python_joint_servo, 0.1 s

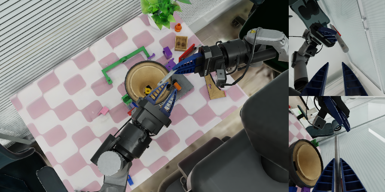R joints -10 -58 34 -103 14 -42 -105, 342 -59 271, 31 95 5, 32 -15 94, 12. L joints -2 58 -27 -127 143 27 37, 290 11 322, 32 -95 2, 86 30 41, 30. Camera 153 208 1120, 20 -15 -97, -59 -81 0
right.servo_j([-0.182, -1.005, 0.601, -1.789, 0.245, -0.730, -1.827])
right.gripper.move(0.012)
left.servo_j([-0.031, 1.005, -0.475, -2.217, 2.498, 0.468, 0.641])
left.gripper.move(0.030)

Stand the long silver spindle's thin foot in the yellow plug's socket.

right.servo_j([-0.156, -0.907, 0.457, -1.772, 0.242, -0.717, -2.001])
right.gripper.move(0.000)
left.servo_j([-0.285, 0.909, -0.643, -2.058, 2.564, 0.450, 0.441])
